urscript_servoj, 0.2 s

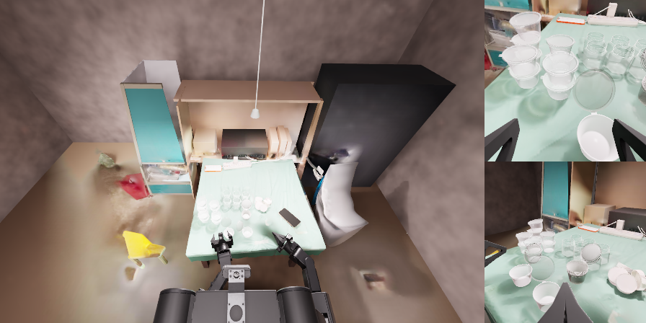R joints 5 29 -4 -96 -31 44 2, 395 -213 202, 71 70 1, 70 -71 -1, 0. L joints -1 1 -33 97 -6 46 -27, 421 102 129, 92 21 -32, 23 -97 3, 81. Camera -76 -3 1305, 69 -2 -72, -1 -100 2
servoj([0.0903, 0.5006, -0.0616, -1.6763, -0.5403, 0.7712, 0.0371]) # right
rq_move(255) # right
servoj([-0.0203, 0.0226, -0.5796, 1.6959, -0.1100, 0.8009, -0.4635]) # left
rq_move(48) # left

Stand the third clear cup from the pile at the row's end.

servoj([0.1113, 0.0626, -0.4789, 1.5503, -0.0783, 0.9135, -0.4322]) # left
rq_move(45) # left
